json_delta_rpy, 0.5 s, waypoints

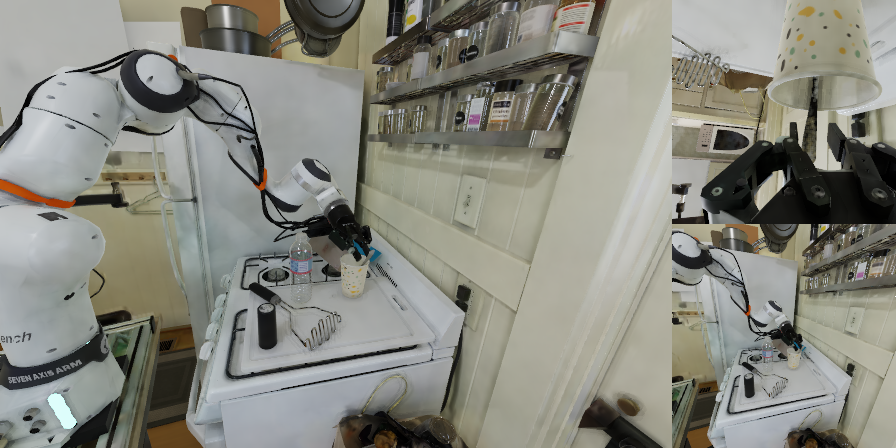R 631 -17 204, 7 -84 -54, 99 11 -4, 34. Camera 260 -544 507, 45 84 -32, 89 -46 5

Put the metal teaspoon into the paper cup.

{"arm": {"position": {"x": -3.0, "y": 27.8, "z": 44.5}, "rotation": {"roll": -0.1, "pitch": 0.1, "yaw": 0.2}, "grip": 0.40}}
